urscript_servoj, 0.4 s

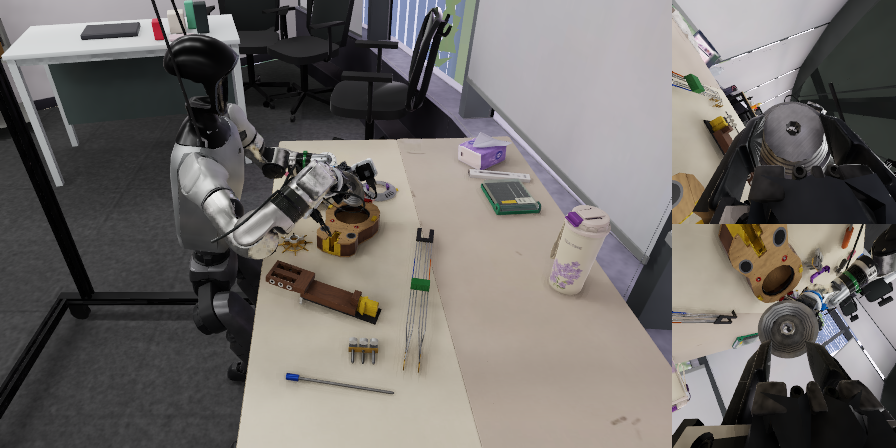R joints -63 -66 22 -7 -50 -71 21, 285 -52 204, 32 74 -59, -62 63 47, 38. L joints -38 22 -9 21 -89 54 -45, 315 -3 178, 26 -87 41, -42 29 86, 62. Camera 257 -963 768, 1 81 -59, 100 -2 0
servoj([-1.0957, -1.1504, 0.3925, -0.1230, -0.8648, -1.2456, 0.3711]) # right
rq_move(136) # right
servoj([-0.6574, 0.3858, -0.1630, 0.3743, -1.5558, 0.9458, -0.7849]) # left
rq_move(61) # left

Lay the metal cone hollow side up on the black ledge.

servoj([-1.1647, -1.0626, 0.3797, -0.2113, -1.0712, -1.3043, 0.3490]) # right
rq_move(141) # right
rq_move(126) # left
